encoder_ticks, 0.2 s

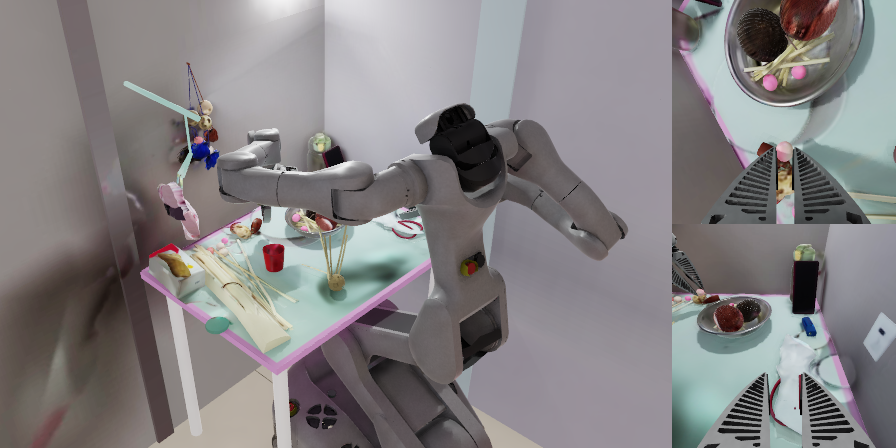R joints -129 -12 26 -158 22 -48 11, 356 -283 92, 79 13 -60, 17 -99 0, 42. L joints -14 34 100 -90 -2 30 -55, 636 54 78, 31 -16 -94, -84 42 -35, 20. Camera -841 1019 1248, 63 -53 -56, -65 -76 0
582,1907,2347,249,2301,1504,2178,42,1891,2435,3183,1026,2020,2386,1427,20

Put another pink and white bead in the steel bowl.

582,1907,2347,249,2301,1504,2178,43,1908,2420,3180,955,2045,2402,1487,6
